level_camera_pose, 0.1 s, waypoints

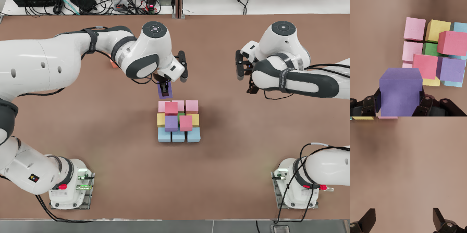R 334 844 479, 2 100 1, 1 -1 100, 86. L -48 815 438, 3 100 0, 11 0 -99, 54. Camera 1035, 0 94 35, 100 0 0
R583711370502600501501499600086 L488704360503600500511500401054

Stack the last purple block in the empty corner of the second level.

R582711369500600500498500600086 L505706352500600500505500400014
